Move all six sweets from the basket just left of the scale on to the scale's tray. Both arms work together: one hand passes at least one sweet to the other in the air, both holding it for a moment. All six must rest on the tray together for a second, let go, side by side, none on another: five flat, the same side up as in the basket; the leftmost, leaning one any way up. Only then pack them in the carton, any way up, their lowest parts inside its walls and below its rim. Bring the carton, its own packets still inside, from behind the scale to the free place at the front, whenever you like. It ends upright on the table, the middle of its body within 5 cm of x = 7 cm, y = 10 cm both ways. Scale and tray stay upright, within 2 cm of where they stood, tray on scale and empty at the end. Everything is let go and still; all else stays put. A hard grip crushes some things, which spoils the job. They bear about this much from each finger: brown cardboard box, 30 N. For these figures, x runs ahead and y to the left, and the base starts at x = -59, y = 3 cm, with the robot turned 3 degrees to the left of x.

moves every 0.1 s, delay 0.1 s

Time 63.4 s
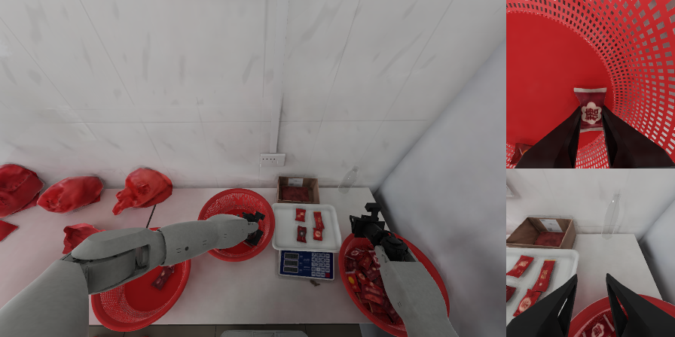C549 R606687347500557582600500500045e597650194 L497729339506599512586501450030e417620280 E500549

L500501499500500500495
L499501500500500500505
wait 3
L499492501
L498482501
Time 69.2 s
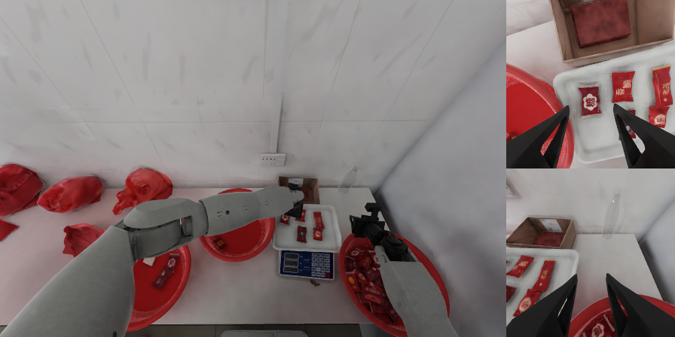C549 R606687347500557582600500500045e597650194 L536698358509596528596499471069e439613295 E500549

L480497494515509496500
L473497492508512498500e461502483
L465497490502514500500e458500481
L458500491499513500500
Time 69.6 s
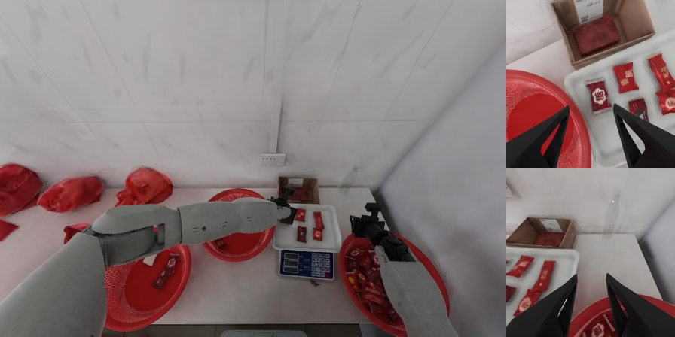C549 R606687347500557582600500500045e597650194 L530695356521589541589500455069e425611291 E500549

L455507486498514502500
L457506489500515502500e461492482
L460501494501515501500e464494481
L460506492498509502500
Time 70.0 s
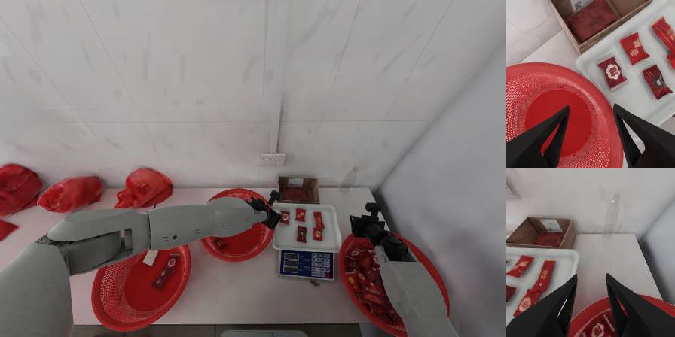C549 R606687347500557582600500500045e597650194 L515695352529589536577501436069e410608286 E500549

L459515484494505505500
L462515487493502507500
L466513490493501507500e488502488
L468512493494500506500e490504489
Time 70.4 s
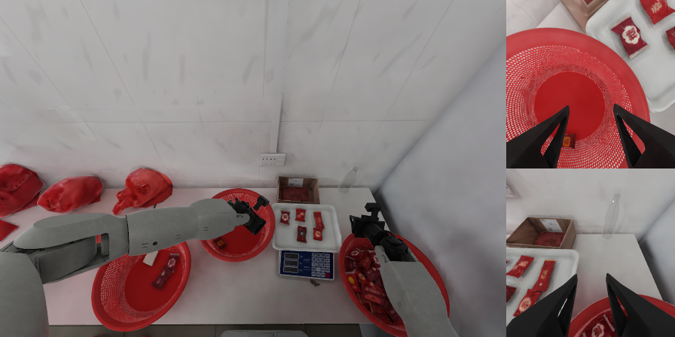C549 R606687347500557582600500500045e597650194 L500700347524593526572501431069e401605282 E500549

L466516491494499507500
L462523482491499508500
L463520485491499507500
L465517489493500507500
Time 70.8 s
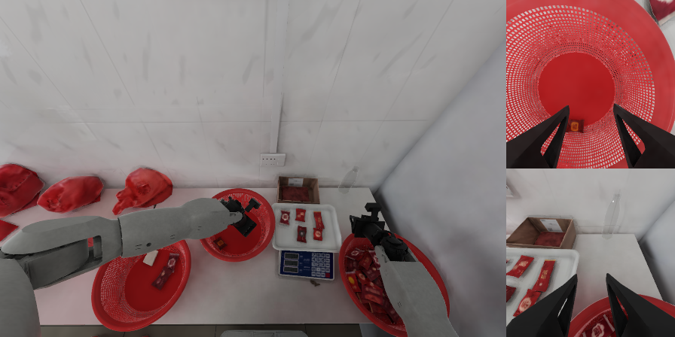C549 R606687347500557582600500500045e597650194 L488704343516597518572501430069e398605279 E500549

L465516490493500507500
L465516489493500507500
L466514492494499507500
L477509496496499505500
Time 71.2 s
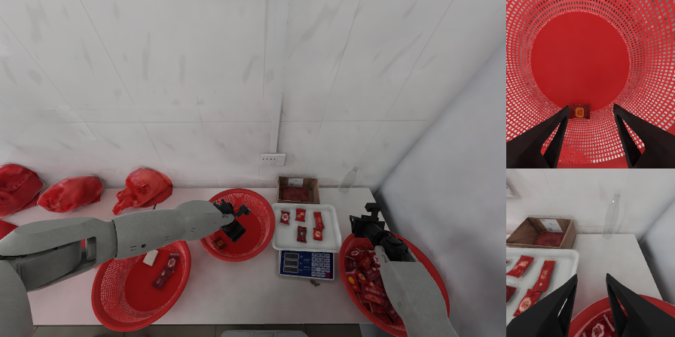C549 R606687347500557582600500500045e597650194 L476711339507599507572500430069e396603278 E500549

L482510495496500504500
L484511494496500504500
L484511494496500504500
L487510495496500503500
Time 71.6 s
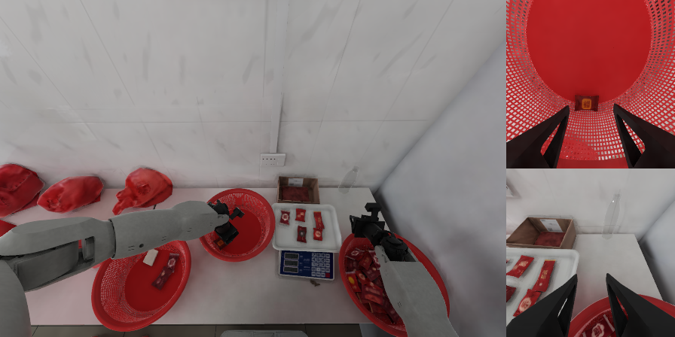C549 R606687347500557582600500500045e597650194 L467714337501600502572501431069e395603278 E500549

L493508498497500503500
L497506501498500503500
L500506500498500502500
L500506500497501502500
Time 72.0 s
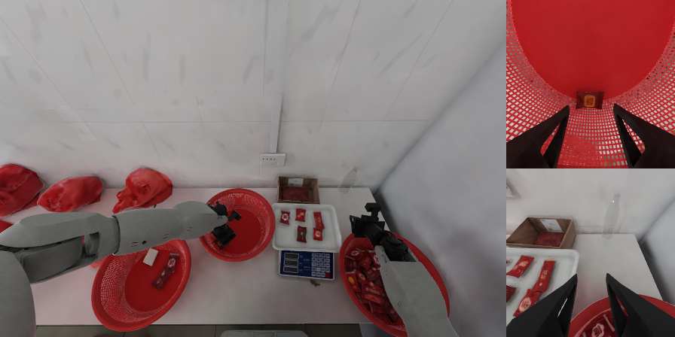C549 R606687347500557582600500500045e597650194 L464718335497600497572500431069e397601281 E500549

L497507499497500502500
L497507500498500503500
L499504500
L500502500
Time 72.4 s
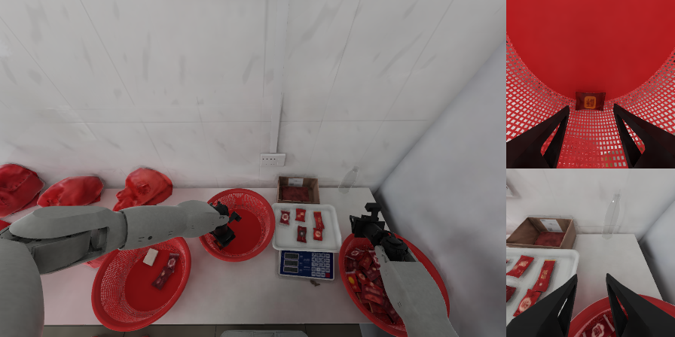C549 R606687347500557582600500500045e597650194 L463720335494600494572500431069e400600284 E500549

hold
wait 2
L498504498500502500500
L496507497499504500500
L494509495499505500500
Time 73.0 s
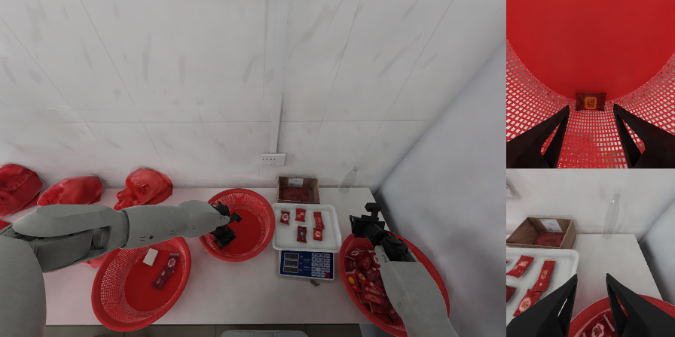C549 R606687347500557582600500500045e597650194 L463721335493600494572501430069e400599285 E500549

L494510496500505500500e497510491
L496512496e498513490
L498515493
L496514493
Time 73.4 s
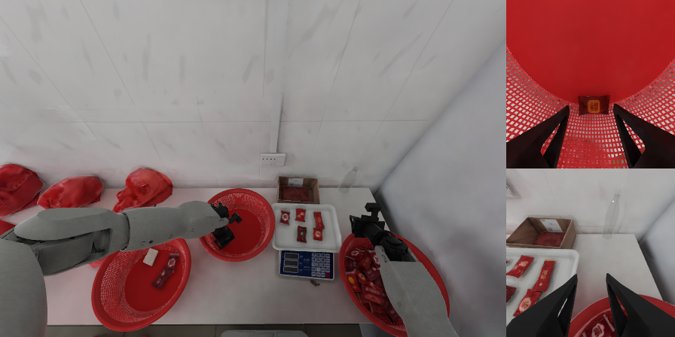C549 R606687347500557582600500500045e597650194 L462723335493600495567501426069e400601284 E500549

L499510496
L501508499e502511494
L503509499e502513492
L501511495
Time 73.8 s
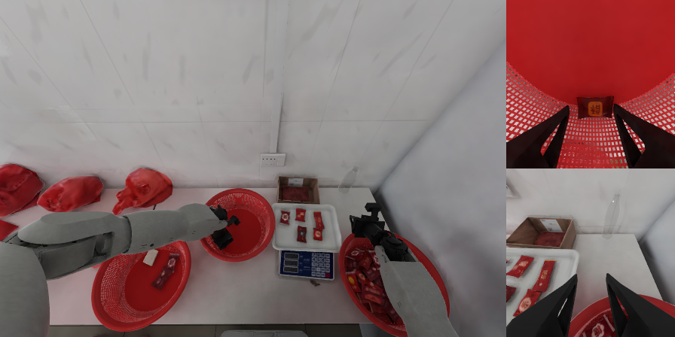C549 R606687347500557582600500500045e597650194 L461726335493600495567501426069e401603283 E500549

L500509493
L500506496
L501504498500500499472
L501503499500500499472
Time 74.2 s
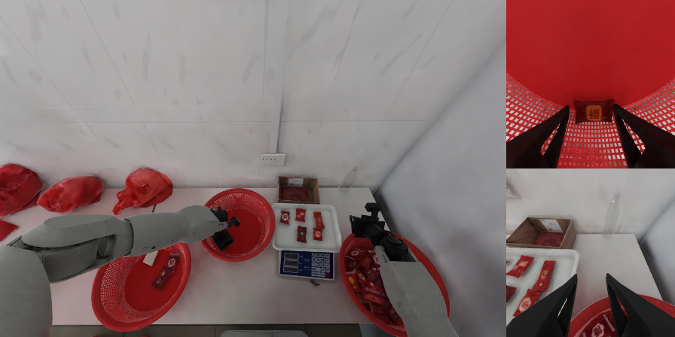C549 R606687347500557582600500500045e597650194 L461728334493600494567501426063e401605282 E500549

L500503498500500500485
L500503499500500500494
L500503498499500500495
L500502499500500500495
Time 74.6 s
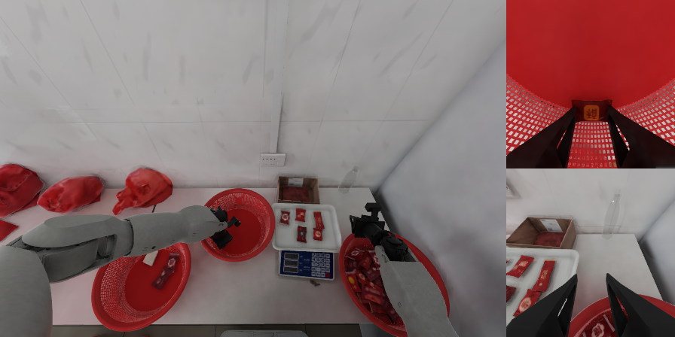C549 R606687347500557582600500500045e597650194 L461728334493600494567500426047e401605282 E500549

L500502499500500500505
L500502499
L500502499
L500502499
L500502499
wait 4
L502492501
L504482502
L514474504501504496500
L522467512505508492500
L526467516508510490500e487495493
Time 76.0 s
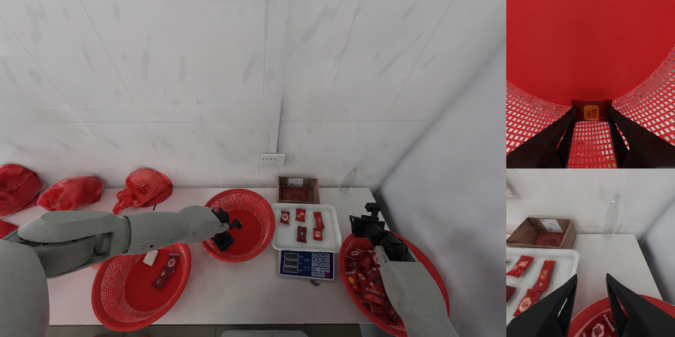C549 R606687347500557582600500500045e597650194 L464726330494600492565498424047e401602283 E500549

L528472509506510489500e488501489
L526480500505510489500
L526484492503511490500
L529478501506511490500e493503492
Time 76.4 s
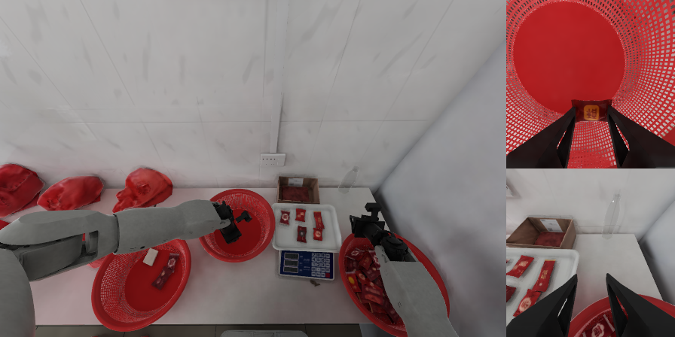C549 R606687347500557582600500500045e597650194 L477714334512599502551496414047e396600281 E500549

L530472510507511489500e494507490
L530475507507510488500
L526482496504511490500
L528481499505511490500
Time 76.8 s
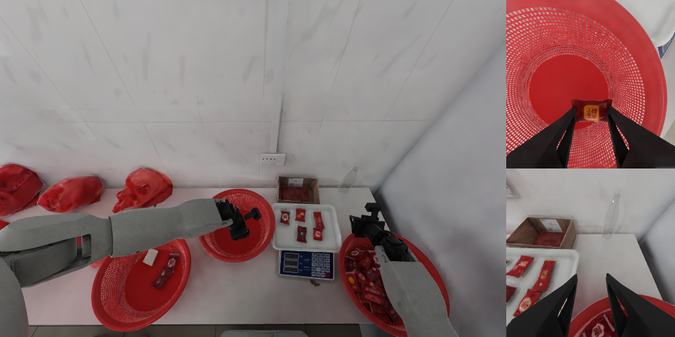C549 R606687347500557582600500500045e597650194 L490704336528596508536497407047e395601279 E500549

L531477505506511489500e501510494
L534477510506511491500e507514496
L535484505504512493500
L537498493500513497500
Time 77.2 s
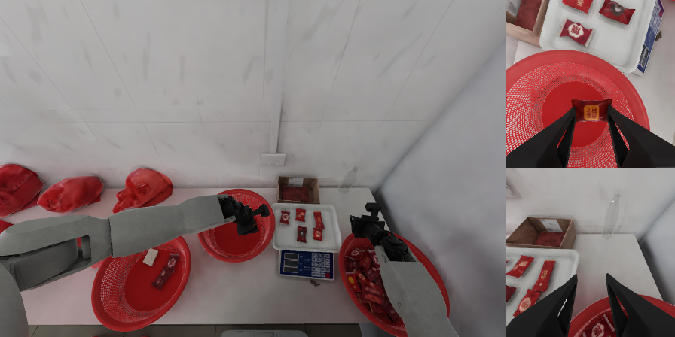C549 R606687347500557582600500500045e597650194 L501696339542590510520501402047e396603279 E500549

L541497498500512499500e527513514
L543492507501511499500e530515514
L542493508501510499500
L539502502500511500500
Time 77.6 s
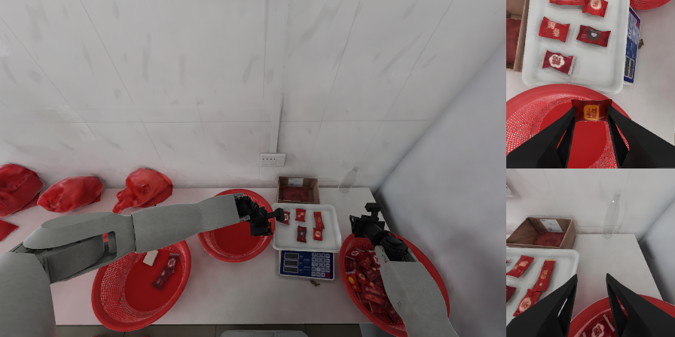C549 R606687347500557582600500500045e597650194 L516696337545589501503500400047e406607284 E500549

L539503503501512500500
L535506505502512503500e536512513
L528506507502510505500e535513509
L523507506502507505500
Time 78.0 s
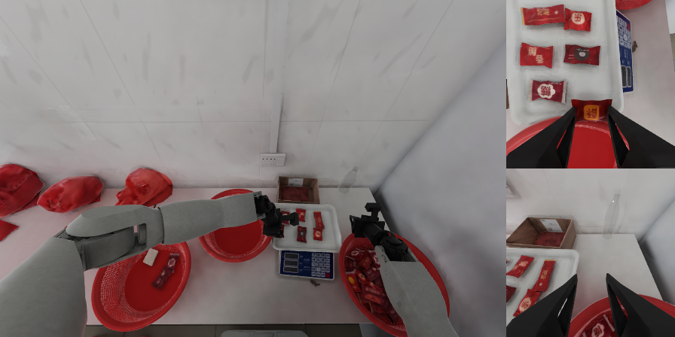C549 R606687347500557582600500500045e597650194 L529699337541591494486500401047e418609290 E500549

L514513498500505504500
L508511501501503503500
L505507505e510513495
L503505505501501501500e507514492
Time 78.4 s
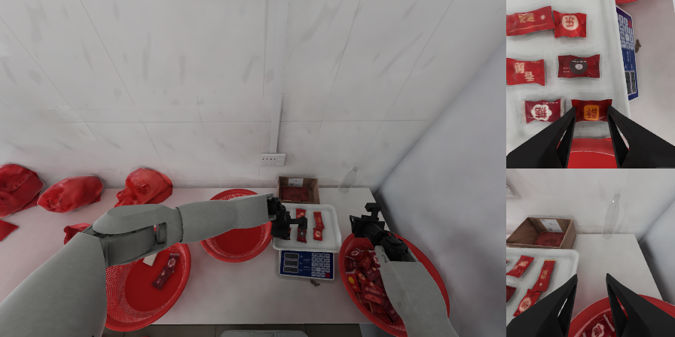C549 R606687347500557582600500500045e597650194 L535704336536593492479500402047e427613292 E500549

L502507501
L501511495
L502507499
L502504503
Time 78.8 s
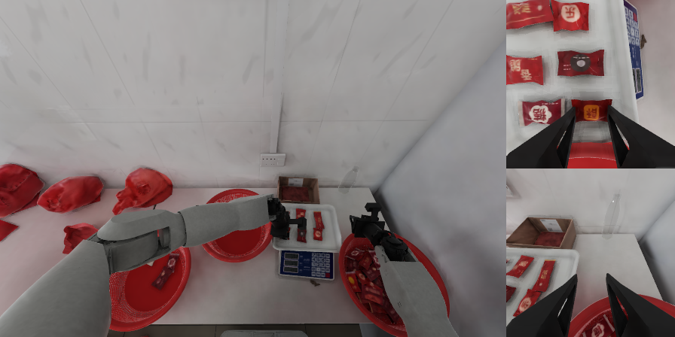C549 R606687347500557582600500500045e597650194 L535707336535593492479500402047e428616289 E500549

L501503504e504509494
L501501503500500500515e503508495
L501501500499500500515
L501500499499500500510
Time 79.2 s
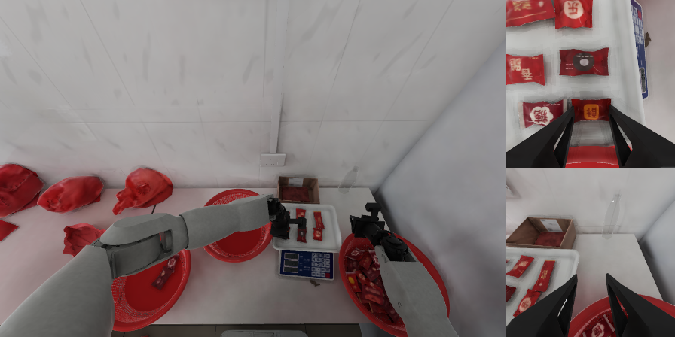C549 R606687347500557582600500500045e597650194 L535708338535593493479501402051e429618288 E500549

L502497503
L501497503
L501498502
L501498502
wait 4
L500491500
L500481500
L493472502501498499500
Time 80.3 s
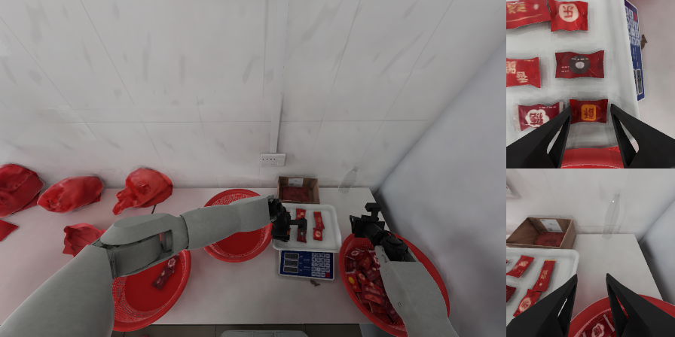C549 R606687347500557582600500500045e597650194 L536707336536593491478499402060e429618288 E500549

L484469506501495500500
L468480507501490500500
L460491506501487499500
R492503502496500500500 L455498503500486499500
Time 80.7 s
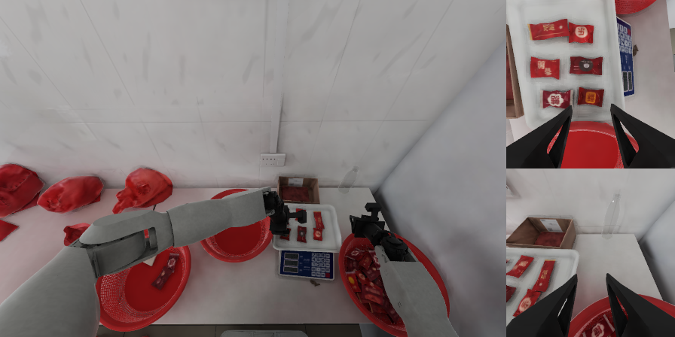C549 R606687347500557582600500500045e597650194 L532694338539592496487502401060e421615287 E500549

R484507504493501500500 L454504497499486500500
R474509507491501500500 L457503497499486499500
R467507511490501501500 L460500499500486499500
R467509511489501501500 L459500501500486499500
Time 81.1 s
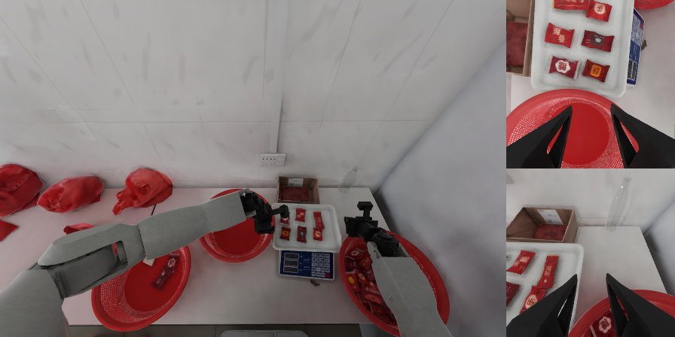C549 R600690347502566575600499498045e594652198 L516693340541591505507502400060e407615277 E500549

R469508512489501501500 L458501499500486499500
R469510511488501501500e484506528 L458501498499486499500
R468510511489501500500e492504528 L458501497499487499500
R468510511490501501500 L459501498500487499500
